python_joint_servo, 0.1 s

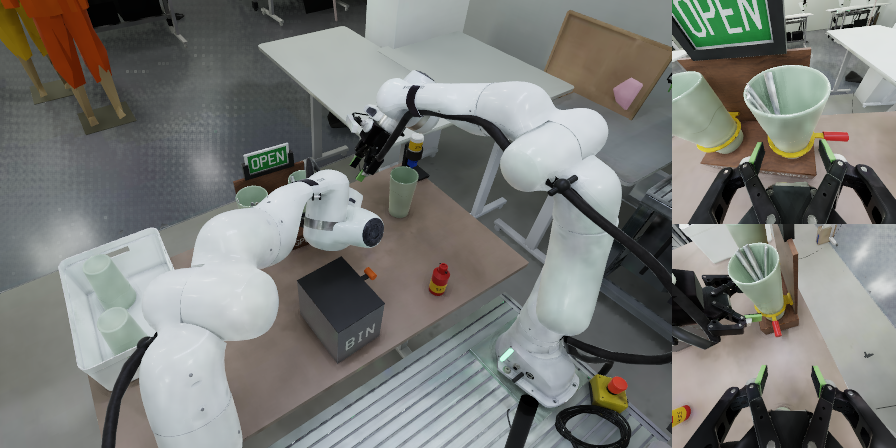R joints 27 13 -27 -107 46 120 -89, 636 -264 169, 12 54 -84, 94 -34 -8, 69. L joints -12 34 -43 -102 105 124 -113, 612 -82 125, 88 1 -48, 1 -100 0, 83. Camera -182 337 982, 59 -38 -72, -54 -84 1
right.servo_j([0.477, 0.233, -0.471, -1.869, 0.807, 2.089, -1.557])
right.gripper.move(0.069)
left.servo_j([-0.212, 0.599, -0.742, -1.773, 1.829, 2.161, -1.971])
left.gripper.move(0.083)

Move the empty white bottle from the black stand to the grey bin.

right.servo_j([0.478, 0.229, -0.507, -1.856, 0.735, 2.090, -1.433])
right.gripper.move(0.068)
left.servo_j([-0.215, 0.579, -0.750, -1.803, 1.822, 2.148, -1.990])
